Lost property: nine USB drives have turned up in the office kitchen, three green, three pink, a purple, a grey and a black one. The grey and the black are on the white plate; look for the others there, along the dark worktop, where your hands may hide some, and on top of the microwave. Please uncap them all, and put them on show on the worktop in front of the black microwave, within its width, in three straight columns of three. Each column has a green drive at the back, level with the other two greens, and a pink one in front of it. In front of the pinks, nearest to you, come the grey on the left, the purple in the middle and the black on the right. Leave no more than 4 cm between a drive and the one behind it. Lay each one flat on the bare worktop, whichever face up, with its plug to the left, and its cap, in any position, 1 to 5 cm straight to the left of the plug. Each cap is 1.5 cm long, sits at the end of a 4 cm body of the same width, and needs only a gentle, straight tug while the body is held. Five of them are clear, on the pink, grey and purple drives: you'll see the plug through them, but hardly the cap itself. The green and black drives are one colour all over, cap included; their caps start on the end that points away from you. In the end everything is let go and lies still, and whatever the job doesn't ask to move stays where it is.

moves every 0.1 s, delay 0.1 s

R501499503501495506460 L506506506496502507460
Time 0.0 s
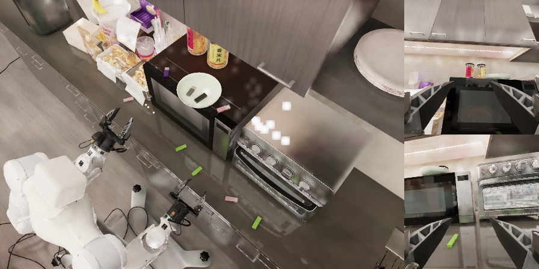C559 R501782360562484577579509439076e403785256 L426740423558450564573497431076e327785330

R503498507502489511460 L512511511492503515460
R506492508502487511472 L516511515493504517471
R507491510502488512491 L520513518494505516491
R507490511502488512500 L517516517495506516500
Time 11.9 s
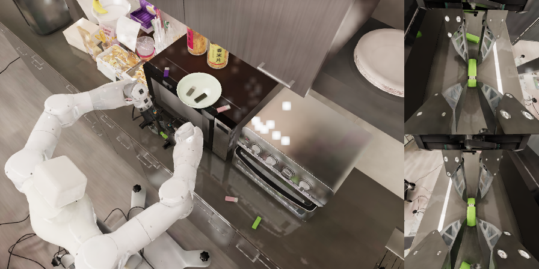C559 R461805430455579542568500574017e482730327 L454806436538587467433501426016e363733420

L494502505
R500501500 L493502506
R500502500 L493502505
L493502505
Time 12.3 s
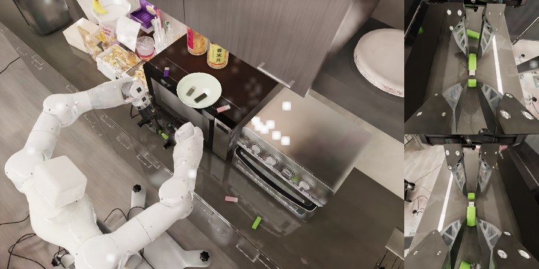C559 R461806430455579542568500573017e482730327 L452806438538587467433501426016e361733420

R500501501 L493502505
R499501501 L495502504
L497502502e502495501
L498502500e502495501
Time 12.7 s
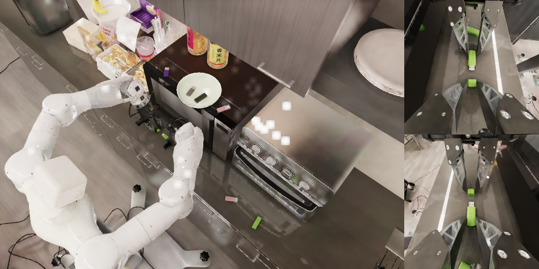C559 R461806430455579542568500573017e482730327 L451806439538586467433501426016e361732420

hold
hold
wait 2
R500500500500499500517 L500500500500500500517
R500500500500499500517 L500500500500500500517
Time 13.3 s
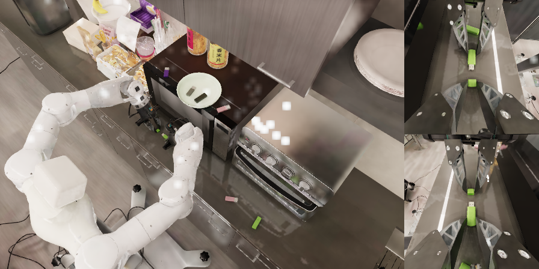C559 R461806430455579542567500574019e482730327 L450806440537587467433501426019e361731420

R500500500499500500513 L500500500500500500513
hold
hold
hold
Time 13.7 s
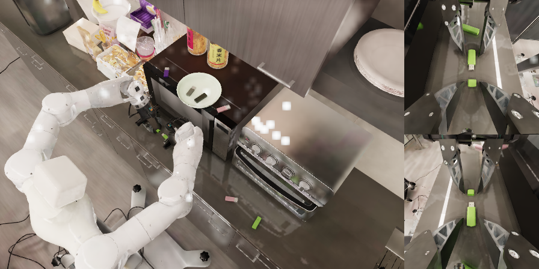C559 R461806430455579541567500574032e482729327 L450806440537587467433501426032e360731420

hold
R504491494 L496492504
R508482488 L491484509500498501500
R506483489 L484482516501492502500
R499490492500500499500 L479486519501488502500
R495495494 L477489521501487502500
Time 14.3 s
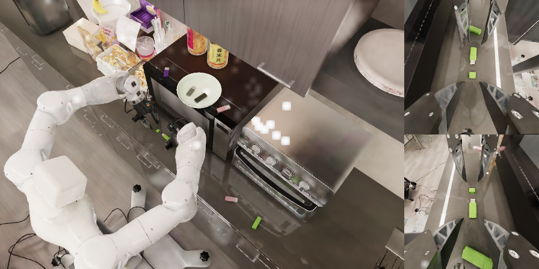C559 R463802425455580540568500574032e486726323 L444800445538588471441500420032e355728420

R497495496 L477490521501486502500
R499496497 L478491521501486501500
R498497497500500499500 L477492522501487501500
R498497497 L476493522501486501500
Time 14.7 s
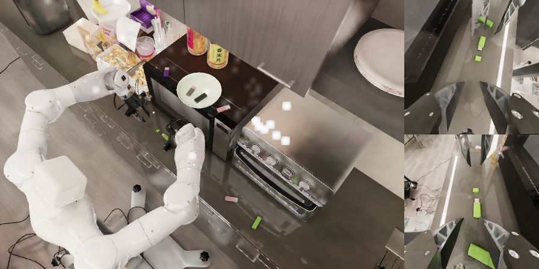C559 R462801423456580540567500574032e487725321 L434797454540589481458499409032e346727419

R497497497 L477494522501486500500
R498498497 L476496522501486500500
R497498497 L476497522501486500500
R497498497500500499500 L476499521501486499500
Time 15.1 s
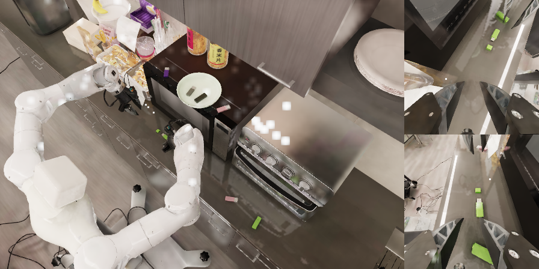C559 R461800422456581540567500574032e488724320 L424796464543590491478501402032e338726418

R498498497 L476500521500486499500
R497498497 L475501522500486499500
R498499496 L475502523501486498500
R497498496499500500500 L474504522500486498500
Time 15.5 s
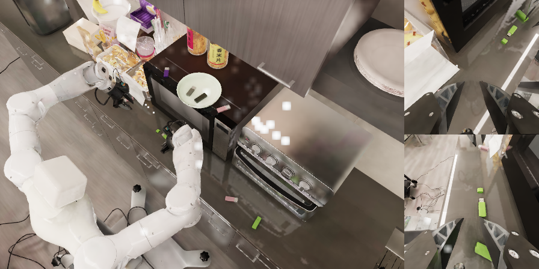C559 R460800420457581540567500574032e489723319 L414796473546589501498502400032e331726415

R497498497 L475504522500486498500
R498498498 L486502513500492499500
R498499498 L487502511500493499500
R499499498 L487502513500491498500
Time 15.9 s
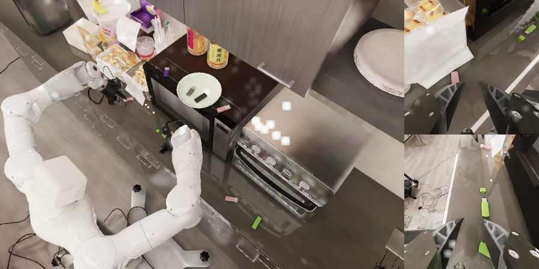C559 R459800419457581539567501574032e490723318 L407798480548588507512502401032e327727414

R498499498 L483503515500491498500
L491501508500495499500
L493501507500496499500
R500499500 L493501507499496499500
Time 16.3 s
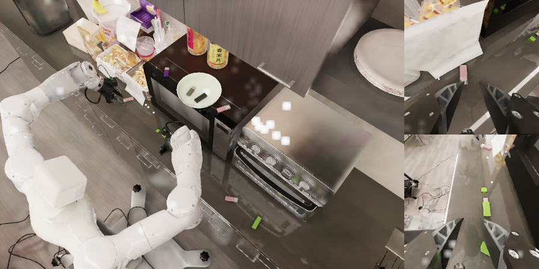C559 R459800418457581539567501574032e490723317 L402798484548587512522501402032e325727413

R500499500500500499500 L491502508500496499500
R500499499 L493501506500496499500
R499499499e501503498 L494501505500496499500
L495500505500497499500
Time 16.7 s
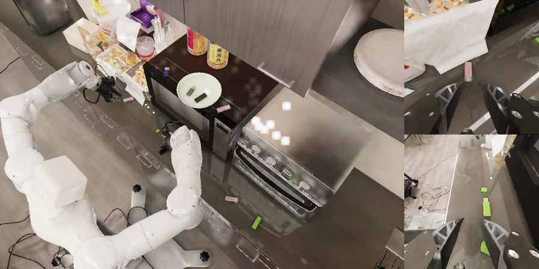C559 R459800418458582538567500574032e490723317 L399799487549586515527501404032e324727412

R498499500 L494501505500497499500
R498499499 L495500505500497499500
L497500503
hold
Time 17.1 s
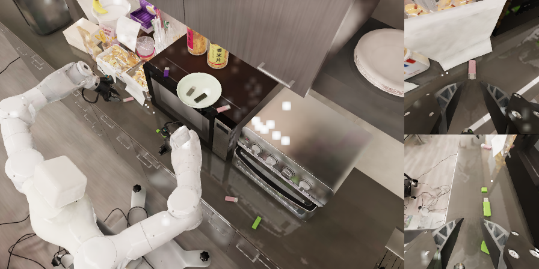C559 R459800418457582539567500574032e491723317 L398799488549586516530501405032e324727412

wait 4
L503506500
L506510500500501500500
L507511500
L505510500499501501500
